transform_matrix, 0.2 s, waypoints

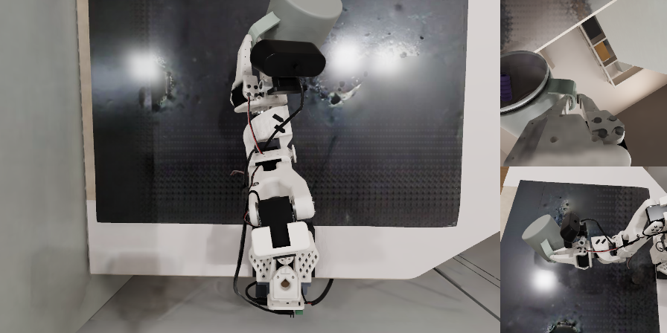R 291 51 100, 99 16 -6, -10 85 52, 4. Camera 163 21 544, -8 6 -100, -1 -100 -6
matrix: -0.131 -0.104 0.986 0.291 0.505 0.849 0.156 0.051 -0.853 0.519 -0.058 0.100; gripper: 0.004

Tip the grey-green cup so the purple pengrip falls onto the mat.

matrix: -0.047 -0.196 0.979 0.288 0.259 0.945 0.201 0.066 -0.965 0.263 0.007 0.068; gripper: 0.000
